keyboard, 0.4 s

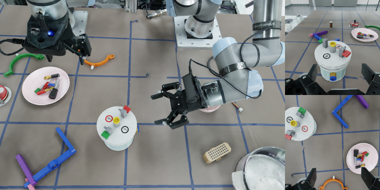R -196 485 388, -5 100 0, -100 -5 4, 88. L 68 610 297, -89 44 -10, -11 -1 99, 88. Camera 801, 5 86 50, 100 -5 0

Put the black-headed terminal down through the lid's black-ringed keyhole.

R> a17 f56 w16 k3 e17 j6
